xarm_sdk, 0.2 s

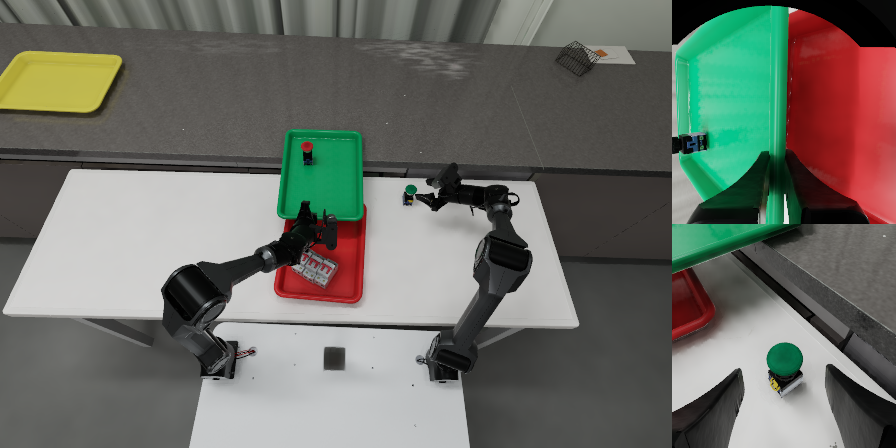R 482 -281 108, 49 66 -56, 80 -60 0, 62. L 367 60 117, 76 -21 -62, -63 1 -78, 12. Camera -140 9 1001, 48 -1 -87, 1 -100 2
right.set_servo_cartesian([482.4, -280.6, 107.8, 179.7, -55.9, 53.8])
right.set_gripper_position(526)
left.set_servo_cartesian([367.4, 60.4, 116.8, -128.5, -7.4, -99.9])
left.set_gripper_position(100)

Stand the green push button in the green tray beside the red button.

right.set_servo_cartesian([485.8, -277.0, 102.4, 180.0, -55.8, 53.0])
left.set_servo_cartesian([370.8, 72.1, 115.8, -128.1, -5.3, -97.4])
left.set_gripper_position(0)
